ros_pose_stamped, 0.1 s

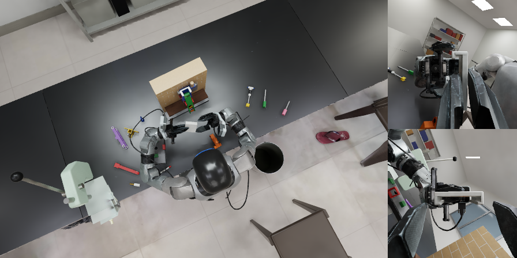R 224 -39 210, -2 94 34, 33 -31 89, 72. L 235 12 224, -25 -92 32, -83 37 42, 6. Camera 17 69 1189, 20 -8 -98, -41 -91 -1
right_pose: {position: {x: 0.2245, y: -0.0388, z: 0.2101}, orientation: {x: -0.088, y: -0.568, z: -0.806, w: 0.143}}
right_gripper: {position: 0.0721}
left_pose: {position: {x: 0.2348, y: 0.0122, z: 0.2239}, orientation: {x: 0.452, y: -0.371, z: 0.332, w: 0.740}}
left_gripper: {position: 0.0059}

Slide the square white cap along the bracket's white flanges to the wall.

right_pose: {position: {x: 0.2252, y: -0.0323, z: 0.2111}, orientation: {x: -0.088, y: -0.571, z: -0.804, w: 0.142}}
right_gripper: {position: 0.0723}
left_pose: {position: {x: 0.2351, y: 0.0124, z: 0.2239}, orientation: {x: 0.453, y: -0.371, z: 0.332, w: 0.740}}
left_gripper: {position: 0.0000}
